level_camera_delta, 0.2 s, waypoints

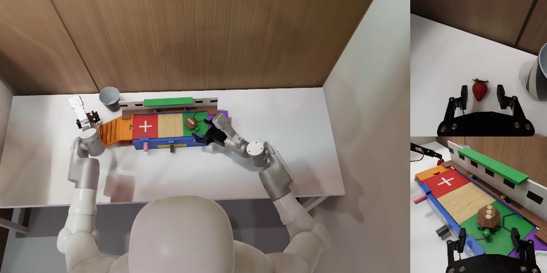R -1 1110 561, -75 34 56, 60 0 80, 70. L -475 1169 646, -38 57 73, 89 0 46, 45. Camera 1228, 1 90 43, 100 -1 0

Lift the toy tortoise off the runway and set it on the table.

R505501505500493500499 L500500500500500500501
